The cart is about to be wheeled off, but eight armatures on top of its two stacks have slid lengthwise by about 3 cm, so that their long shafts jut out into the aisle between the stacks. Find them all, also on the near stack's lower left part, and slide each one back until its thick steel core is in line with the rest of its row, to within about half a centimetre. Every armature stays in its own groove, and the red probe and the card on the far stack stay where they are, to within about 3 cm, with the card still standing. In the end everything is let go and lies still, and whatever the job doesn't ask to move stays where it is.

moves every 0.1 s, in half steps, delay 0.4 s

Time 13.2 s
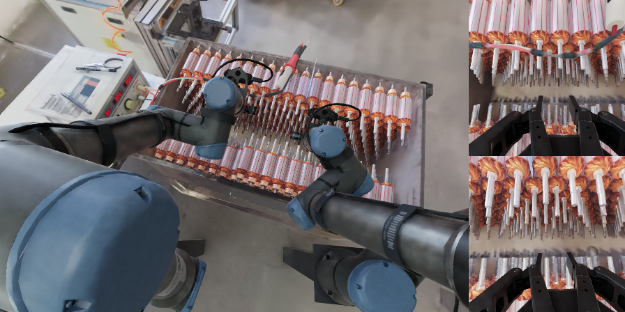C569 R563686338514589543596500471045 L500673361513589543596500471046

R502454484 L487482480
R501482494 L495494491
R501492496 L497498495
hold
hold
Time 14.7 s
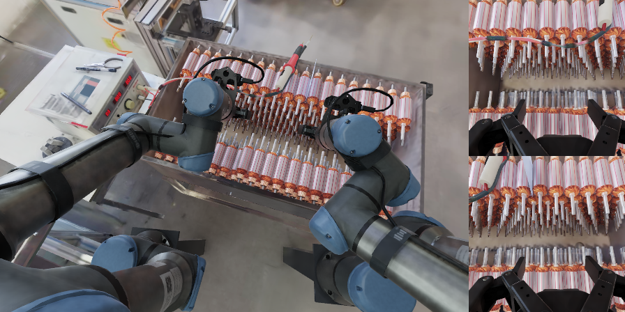C569 R565662329514589543596499471088 L493662351513589543596500471087

hold
hold
hold
hold
hold
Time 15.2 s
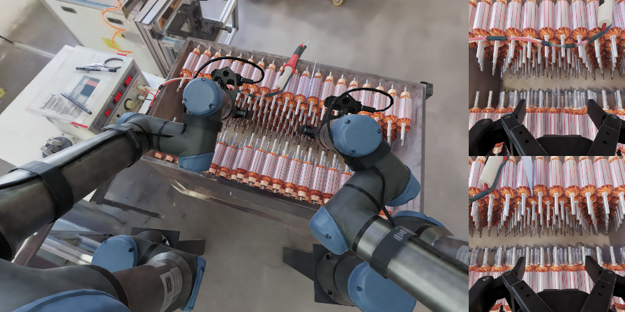C569 R565662329514589543596499471088 L493662351513589543596500471087

done
